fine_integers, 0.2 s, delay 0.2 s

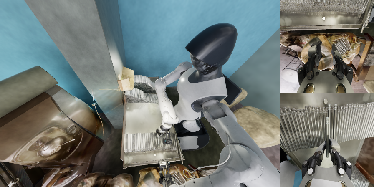R 299 240 143, 27 25 -93, 96 -8 26, 8. L 314 503 189, 1 -38 -93, -100 -3 0, 30. Camera 476 444 1009, -4 -64 -77, -100 6 -1
29852,24042,14319,22287,21247,5952,823,31406,50251,18867,20385,-19863,4035,2952

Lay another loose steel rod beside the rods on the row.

29624,26131,13363,22276,21260,6021,0,31393,50260,18853,20396,-19851,4048,2962
